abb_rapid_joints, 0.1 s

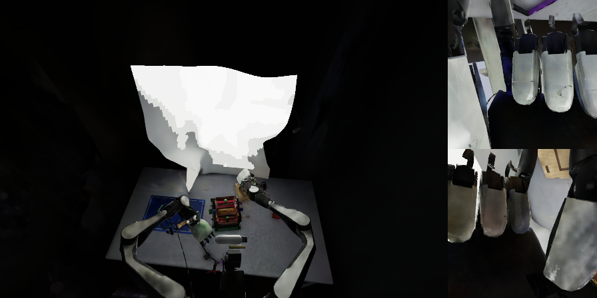R joints -21 -84 90 -77 -20 -14, 597 -171 78, -1 0 -100, -93 -37 0, 40, tips 43 105 70, 46 38 77, 26 76 6, 41 75 -7, 54 72 -21. L joints 23 -66 76 123 -87 10, 298 139 70, -32 41 -85, -68 -73 -9, 24, tips 45 -96 67, 45 -45 69, 25 -71 7, 30 -78 -18, 50 -69 -22. Camera -42 23 1209, 64 -3 -77, -3 -100 1
T_ROB_R: MoveAbsJ [-20.6,-84.4,90.0,-76.9,-20.5,-14.4], vmax, fine, tool0;
T_ROB_R: g_MoveTo 40.2;
T_ROB_R: Set_thumb [42.8,104.6,70.4];
T_ROB_R: Set_index [46.4,38.3,77.0];
T_ROB_R: Set_middle [26.0,75.7,6.5];
T_ROB_R: Set_ring [40.7,74.6,-7.5];
T_ROB_R: Set_little [54.3,72.2,-21.3];
T_ROB_L: MoveAbsJ [22.9,-66.1,75.6,123.0,-87.3,10.3], vmax, fine, tool0;
T_ROB_L: g_MoveTo 24.3;
T_ROB_L: Set_thumb [45.2,-95.9,67.5];
T_ROB_L: Set_index [44.6,-45.3,69.3];
T_ROB_L: Set_middle [25.4,-71.1,6.7];
T_ROB_L: Set_ring [29.9,-77.8,-17.6];
T_ROB_L: Set_little [50.4,-68.9,-21.7];

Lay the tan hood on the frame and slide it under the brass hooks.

T_ROB_R: g_MoveTo 37.4;
T_ROB_R: Set_thumb [42.7,105.3,70.6];
T_ROB_R: Set_index [46.4,38.1,77.1];
T_ROB_L: MoveAbsJ [24.1,-66.8,76.5,123.3,-88.0,11.1], vmax, fine, tool0;
T_ROB_L: g_MoveTo 29.8;
T_ROB_L: Set_thumb [45.2,-95.5,67.4];
T_ROB_L: Set_index [44.6,-45.6,69.2];
T_ROB_L: Set_ring [30.0,-77.8,-17.6];
